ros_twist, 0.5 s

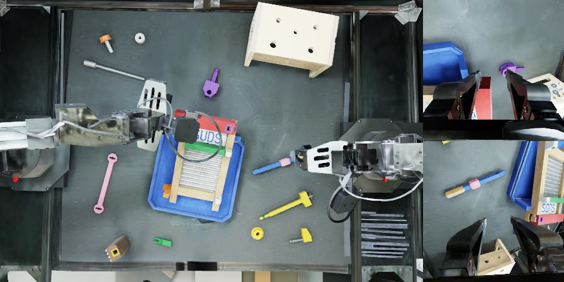R 3 -224 159, 0 39 -92, -8 92 39, 39. L 112 93 132, 30 -26 -92, 92 -18 35, 36. Camera -4 -1 859, 5 -2 -100, 1 -100 2

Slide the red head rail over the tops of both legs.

right_twist: {linear: {x: 0.000, y: 0.000, z: 0.000}, angular: {x: 0.00, y: 0.00, z: 0.00}}
right_gripper: {position: 0.039}
left_twist: {linear: {x: -0.001, y: 0.000, z: 0.001}, angular: {x: 0.00, y: 0.00, z: 0.00}}
left_gripper: {position: 0.035}
